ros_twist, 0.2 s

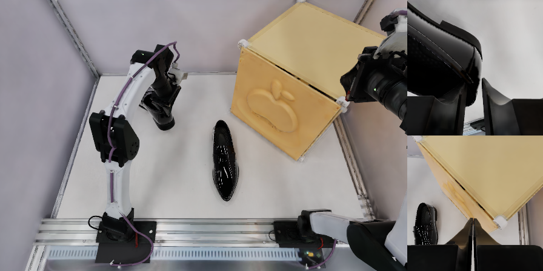R 255 -285 479, 93 7 -37, 8 -100 1, 0. L 411 177 152, 14 -14 -98, -48 -87 6, 17. Camera -114 16 859, 51 3 -86, 1 -100 -3

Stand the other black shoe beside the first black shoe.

right_twist: {linear: {x: 0.000, y: 0.000, z: 0.000}, angular: {x: 0.00, y: 0.00, z: 0.00}}
right_gripper: {position: 0.000}
left_twist: {linear: {x: -0.038, y: -0.030, z: 0.001}, angular: {x: -0.03, y: 0.07, z: 0.70}}
left_gripper: {position: 0.000}
